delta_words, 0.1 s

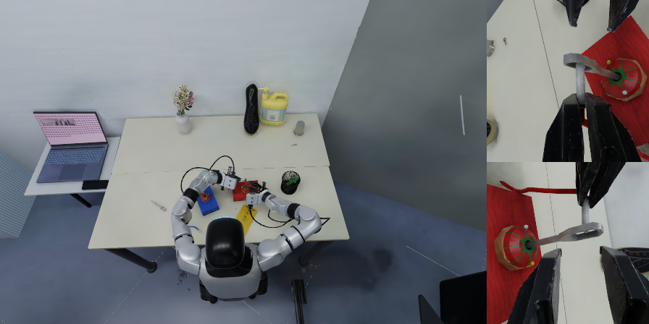R 20 1076 555, -61 34 71, 11 -85 51, 24. L -37 1076 586, 77 57 27, -21 64 -74, 5. Camera 1213, -1 84 54, 100 1 0

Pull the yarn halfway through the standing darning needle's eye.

R left 5 down 2 away 13 tipaway 1 cw 1 close 1 L right 2 near 1 ccw 1 tipleft 1 close 5
